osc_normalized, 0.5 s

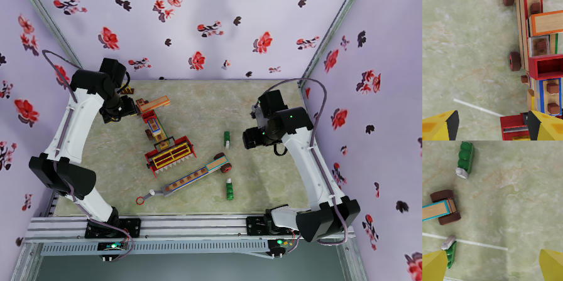R 256 -238 229, 30 7 -95, 22 -98 0, 75. L 350 252 247, 26 9 -96, 37 -93 1, 56. Camera -121 -44 912, 48 -3 -88, -2 -100 2

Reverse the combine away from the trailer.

[0.000, 0.000, 0.000, 0.000, 0.000, 0.000, -0.61, -0.256, 0.336, -0.004, 0.015, -0.036, -0.183, -0.22]
